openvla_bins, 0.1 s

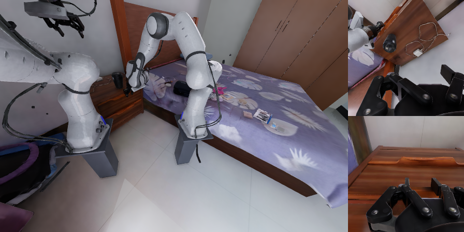R -430 -204 1068, -38 58 73, -52 52 -68, 55. L -560 -442 614, -20 33 92, -97 8 -24, 88. Camera 538, 12 -75 -65

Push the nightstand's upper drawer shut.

131 129 126 128 128 128 155 128 128 128 128 128 128 254
